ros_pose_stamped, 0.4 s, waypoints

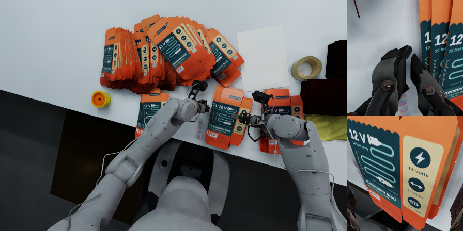R 393 -144 55, 0 50 -87, 0 -87 -50, 120. L 408 27 37, 17 -40 -90, -3 -92 40, 0. Camera 378 41 859, -7 17 -98, 24 -96 -18
right_pose: {position: {x: 0.3934, y: -0.1442, z: 0.0548}, orientation: {x: -0.966, y: 0.000, z: -0.001, w: 0.258}}
right_gripper: {position: 0.1202}
left_pose: {position: {x: 0.4083, y: 0.0271, z: 0.0371}, orientation: {x: 0.975, y: 0.003, z: 0.088, w: 0.205}}
left_gripper: {position: 0.0000}

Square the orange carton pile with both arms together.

right_pose: {position: {x: 0.3934, y: -0.1325, z: 0.0490}, orientation: {x: -0.966, y: 0.000, z: -0.001, w: 0.257}}
right_gripper: {position: 0.1205}
left_pose: {position: {x: 0.4078, y: 0.0144, z: 0.0174}, orientation: {x: 0.975, y: 0.002, z: 0.088, w: 0.204}}
